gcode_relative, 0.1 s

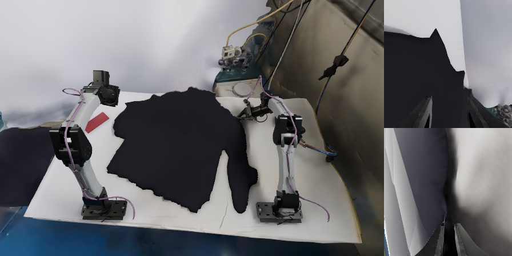R 514 -275 38, 3 82 -57, 27 -55 -79, 9. L 520 401 206, 62 3 -78, 77 -20 60, 31. Camera -173 -12 992, 54 1 -84, 1 -100 -1

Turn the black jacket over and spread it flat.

T1 G91 G1 X-0.3 Y0.0 Z0.3 A0.0 B0.0 C0.0 S0.0
T2 G91 G1 X0.0 Y0.0 Z0.0 A0.0 B0.0 C0.0 S31.5
